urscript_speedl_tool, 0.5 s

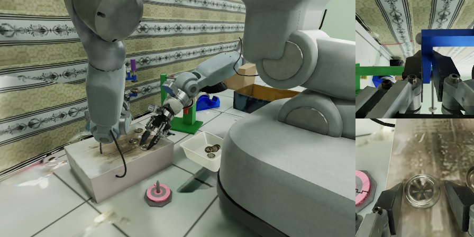R -120 402 671, -54 64 -55, -71 1 71, 44. L -207 268 849, -1 0 100, 1 -100 0, 10. Camera 518, 0 40 92, 100 0 0

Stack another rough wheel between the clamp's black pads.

speedl(in_tool([0.001, 0.000, 0.000, 0.00, 0.01, 0.00]), a=5) # right
rq_move(191) # right
speedl(in_tool([0.000, 0.000, 0.000, 0.00, 0.00, 0.00]), a=5) # left
rq_move(255) # left
